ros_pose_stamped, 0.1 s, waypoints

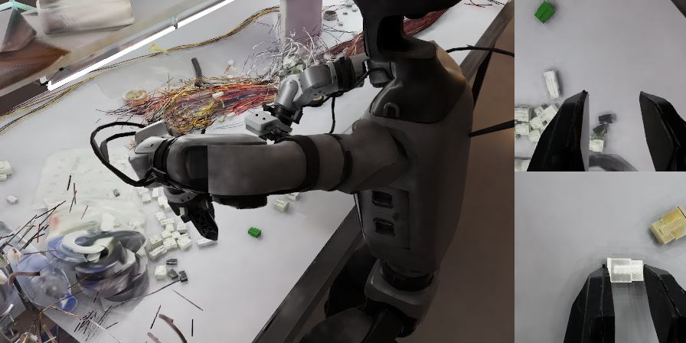R 293 -55 14, 10 64 -76, 99 -17 -1, 23. L 201 213 111, -25 -24 -94, -71 70 0, 33. Camera -156 624 656, 43 -65 -63, -83 -55 0
right_pose: {position: {x: 0.2927, y: -0.0555, z: 0.0138}, orientation: {x: -0.719, y: -0.605, z: -0.260, w: 0.224}}
right_gripper: {position: 0.0227}
left_pose: {position: {x: 0.2014, y: 0.2131, z: 0.1112}, orientation: {x: 0.380, y: -0.908, z: 0.066, w: 0.163}}
left_gripper: {position: 0.0332}

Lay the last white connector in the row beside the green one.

right_pose: {position: {x: 0.2928, y: -0.0556, z: 0.0138}, orientation: {x: -0.721, y: -0.603, z: -0.258, w: 0.223}}
right_gripper: {position: 0.0154}
left_pose: {position: {x: 0.2022, y: 0.2127, z: 0.1113}, orientation: {x: 0.374, y: -0.911, z: 0.065, w: 0.163}}
left_gripper: {position: 0.0328}
